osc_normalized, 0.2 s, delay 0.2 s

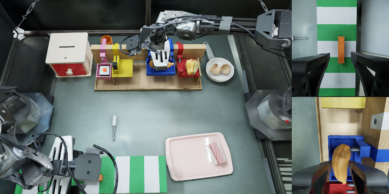R 179 -39 106, 5 1 -100, 100 0 5, 30. L -225 182 192, -1 -34 -94, -100 0 1, 37. Camera -289 26 770, 44 -1 -90, -2 -100 1

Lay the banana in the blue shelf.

[0.000, 0.001, -0.001, 0.000, 0.000, 0.000, 0.24, 0.000, 0.000, 0.000, 0.000, 0.000, 0.000, -0.20]
